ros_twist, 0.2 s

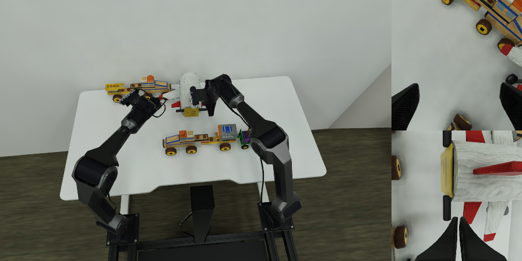R 456 -60 190, 34 17 -92, 94 1 35, 2. L 413 201 208, 50 19 -84, 61 -77 18, 93. Camera -145 19 1007, 50 -3 -87, -7 -100 -1

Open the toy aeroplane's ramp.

right_twist: {linear: {x: 0.038, y: 0.016, z: -0.084}, angular: {x: 0.00, y: -0.01, z: -0.12}}
right_gripper: {position: 0.001}
left_twist: {linear: {x: -0.001, y: 0.001, z: -0.002}, angular: {x: 0.00, y: 0.00, z: 0.00}}
left_gripper: {position: 0.094}
